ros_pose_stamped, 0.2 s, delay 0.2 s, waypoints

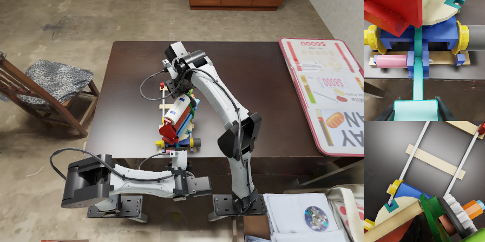R 402 -1 235, 33 20 -92, 50 -86 0, 0. L 154 -4 89, 76 2 -65, 4 -100 0, 30. Camera -98 -2 843, 51 -2 -86, -2 -100 2
right_pose: {position: {x: 0.4016, y: -0.0007, z: 0.2345}, orientation: {x: -0.947, y: -0.255, z: -0.188, w: 0.053}}
right_gripper: {position: 0.0000}
left_pose: {position: {x: 0.1539, y: -0.0035, z: 0.0894}, orientation: {x: -0.909, y: -0.017, z: -0.416, w: 0.006}}
left_gripper: {position: 0.0297}

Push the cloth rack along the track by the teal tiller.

right_pose: {position: {x: 0.4030, y: -0.0162, z: 0.2381}, orientation: {x: -0.951, y: -0.244, z: -0.186, w: 0.049}}
left_pose: {position: {x: 0.1536, y: -0.0041, z: 0.0890}, orientation: {x: -0.907, y: -0.016, z: -0.420, w: 0.005}}
left_gripper: {position: 0.0000}
